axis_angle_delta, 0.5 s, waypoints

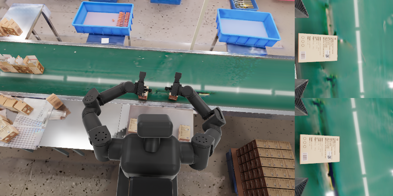R 585 -177 129, 48 -8 -87, -17 -99 0, 108. L 574 87 133, 50 -6 -86, -10 -99 1, 108. Camera -185 15 1343, 49 2 -87, 7 -100 1

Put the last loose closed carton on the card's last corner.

right position: 3.0 -0.8 -4.6; rotation: -0.29 0.21 -0.93 0.4; gripper: 10.8
left position: 2.7 -0.1 -4.7; rotation: 0.85 0.52 -0.05 0.2; gripper: 10.8
